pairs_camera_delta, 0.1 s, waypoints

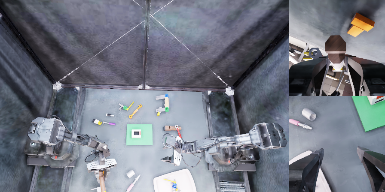R 103 315 1114, -71 33 62, 21 -74 64, 59. L -231 457 1103, -9 93 34, 91 -7 42, 23. Camera 1256, 3 -42 -90

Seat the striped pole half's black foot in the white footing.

R: position x=+0 y=+0 z=+0 | L: position x=+5 y=-2 z=-6 rotation rx=-0.4 ry=+1.2 rz=-0.4 grip=-23
